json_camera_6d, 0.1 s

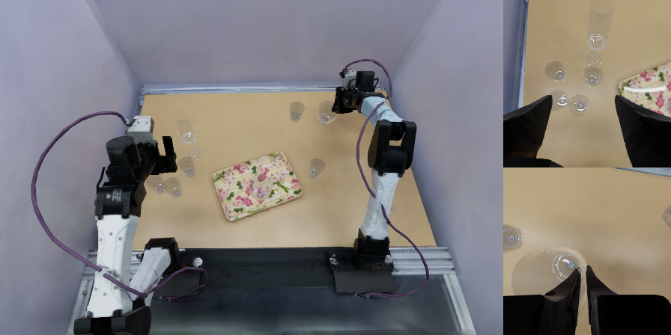R 342 -246 1127, -26 -26 93, 96 -17 23, 7. L -269 -38 790, 1 -54 84, 100 0 -2, 82. Camera 948, -1 -48 -88
{"right": {"position": [0.342, -0.246, 1.127], "rotation": [-0.097, -0.950, -0.297, 0.960, -0.168, 0.225], "gripper": 0.007}, "left": {"position": [-0.269, -0.038, 0.790], "rotation": [-0.011, -0.842, -0.539, 1.000, -0.002, -0.018], "gripper": 0.082}}

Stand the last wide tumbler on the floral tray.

{"right": {"position": [0.336, -0.249, 1.097], "rotation": [-0.092, -0.959, -0.269, 0.962, -0.155, 0.226], "gripper": 0.000}, "left": {"position": [-0.269, -0.038, 0.790], "rotation": [-0.011, -0.842, -0.539, 1.000, -0.002, -0.019], "gripper": 0.082}}
